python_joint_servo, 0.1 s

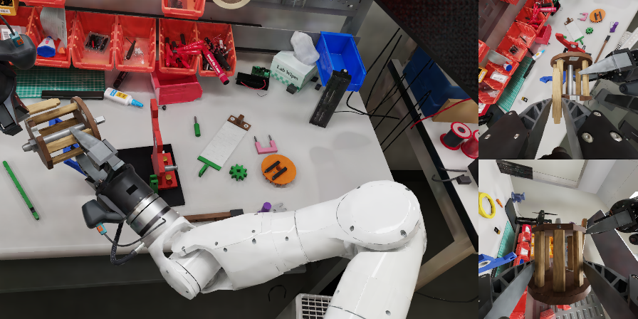R joints 19 -64 -41 -124 20 35 -56, 430 163 268, 59 77 24, -20 -15 97, 70. L joints 84 62 -99 -96 -88 44 -61, 417 241 346, 39 -14 -91, -75 -61 -23, 14. Camera -15 -8 858, 60 -15 -79, 0 -98 18
right.servo_j([0.332, -1.116, -0.719, -2.170, 0.346, 0.620, -0.980])
right.gripper.move(0.070)
left.servo_j([1.459, 1.077, -1.736, -1.676, -1.534, 0.762, -1.065])
left.gripper.move(0.014)

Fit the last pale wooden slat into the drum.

right.gripper.move(0.029)
left.servo_j([1.428, 1.146, -1.718, -1.710, -1.610, 0.730, -1.045])
left.gripper.move(0.000)
